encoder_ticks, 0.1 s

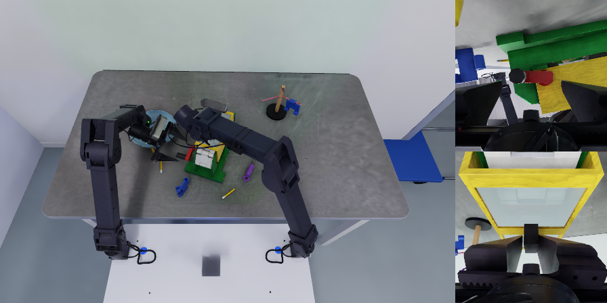R joints 49 126 111 -56 44 60, 408 -11 166, 66 -23 -71, 33 94 0, 16. L joints -4 129 92 -77 64 131, 349 122 93, -25 -89 -39, 92 -34 19, 82. Camera -166 -34 928, 52 -2 -85, -1 -100 2
2605,3484,3309,1406,2549,2734,16,1999,3511,3093,1172,2781,3533,82

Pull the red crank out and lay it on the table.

2605,3481,3306,1411,2558,2734,0,2000,3510,3097,1170,2789,3539,83
